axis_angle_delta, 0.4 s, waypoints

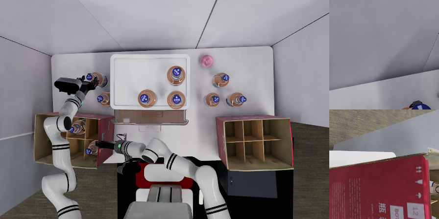R 309 262 255, 1 76 -64, 5 64 76, 22. L 599 321 212, 57 -7 -82, -13 -99 0, 53. Camera 483 -62 1400, -2 3 -100, -2 -100 -3

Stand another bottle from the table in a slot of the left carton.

right position: 0.0 0.0 0.0; gripper: 0.0
left position: 0.6 -0.4 -0.4; rotation: -0.27 -0.96 0.05 0.5; gripper: 4.0
